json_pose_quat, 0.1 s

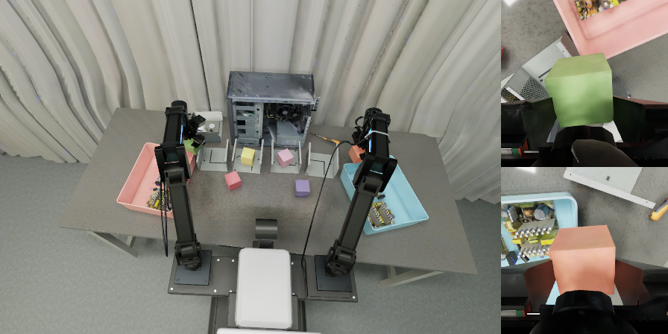R 484 -416 179, 10 -14 -98, 98 20 7, 56. L 515 326 181, 24 -9 -97, 55 83 6, 56. Camera -188 37 1146, 51 2 -86, 4 -100 0
{"right": {"position": [0.484, -0.416, 0.179], "rotation": [0.085, 0.633, 0.769, -0.021], "gripper": 0.056}, "left": {"position": [0.515, 0.326, 0.181], "rotation": [0.127, 0.291, 0.948, -0.007], "gripper": 0.056}}

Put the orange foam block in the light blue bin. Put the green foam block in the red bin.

{"right": {"position": [0.465, -0.484, 0.173], "rotation": [0.090, 0.635, 0.766, -0.028], "gripper": 0.015}, "left": {"position": [0.509, 0.377, 0.179], "rotation": [0.150, 0.044, 0.988, 0.018], "gripper": 0.015}}
